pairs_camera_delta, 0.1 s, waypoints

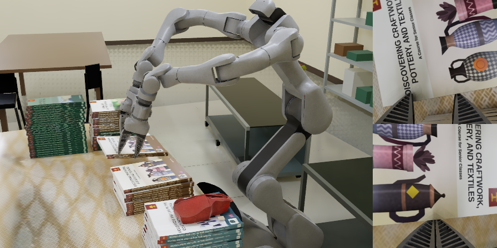R -298 54 2094, -31 94 15, -88 -22 -42, 0. L -249 122 1884, -33 86 39, 94 25 24, 62. Camera 893, 0 -94 -34

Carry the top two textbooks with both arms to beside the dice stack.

R: position x=-10 y=+50 z=+58 rotation rx=-1.1 ry=+1.0 rz=-0.5 | L: position x=-21 y=+31 z=+89 rotation rx=+1.2 ry=+2.6 rz=+2.3 grip=-1
